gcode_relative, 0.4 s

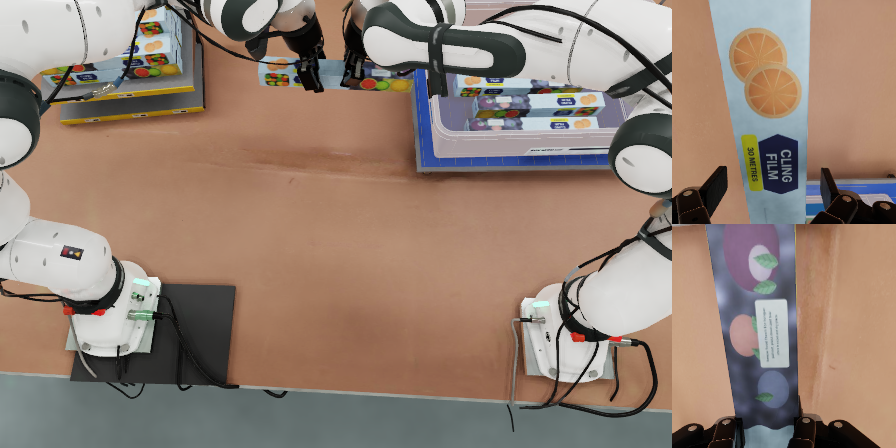R 443 10 284, -1 26 -97, -100 -2 0, 37. L 438 64 288, 0 -25 -97, 100 0 0, 80. Camera -196 -1 1142, 33 1 -94, 5 -100 0

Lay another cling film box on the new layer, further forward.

T1 G91 G1 X0.2 Y0.8 Z-0.6 A0.0 B0.0 C0.0 S0.0
T2 G91 G1 X-0.6 Y-0.4 Z-0.9 A-0.1 B0.1 C-0.1 S79.8
